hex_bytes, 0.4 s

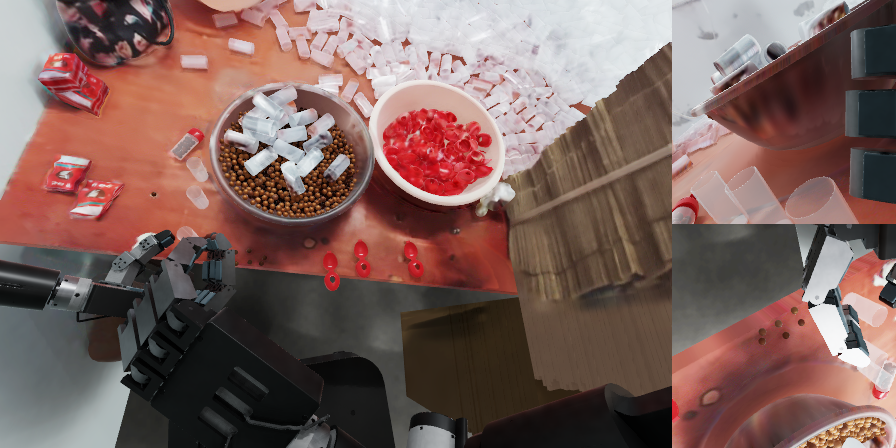R -87 443 -15, 11 93 36, 30 32 -90, 114, tips -112 -41 144, -161 -173 131, -136 -195 131, -110 -215 123. L -191 541 145, 13 7 99, 99 -5 -13, 44, tips -112 63 133, -110 114 134, -85 133 134, -62 151 126. Camera 585, 13 94 32, 99 -13 0

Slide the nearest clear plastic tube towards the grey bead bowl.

8008008008008008000008008008008008008008008008008008008007FD80082A800800800A06800800800800800800800800800800800800
